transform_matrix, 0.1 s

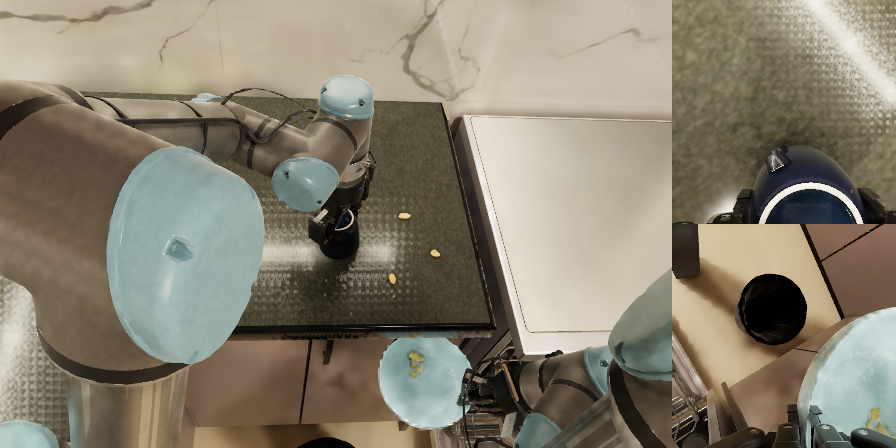R 343 -221 -73, 5 36 -93, 14 92 36, 8. L 529 81 43, -3 -7 -100, 94 -35 0, 74. Camera -3 0 849, 56 9 -82, 29 -95 9
right matrix: -0.990 0.136 0.046 0.343 0.143 0.923 0.358 -0.221 0.006 0.361 -0.933 -0.073; gripper: 0.008
left matrix: 0.353 0.935 -0.031 0.529 0.932 -0.354 -0.073 0.081 -0.080 -0.003 -0.997 0.043; gripper: 0.074

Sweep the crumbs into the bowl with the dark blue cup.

right gripper: 0.000
left matrix: 0.272 0.961 -0.045 0.510 0.951 -0.276 -0.141 0.020 -0.148 -0.004 -0.989 0.046; gripper: 0.034
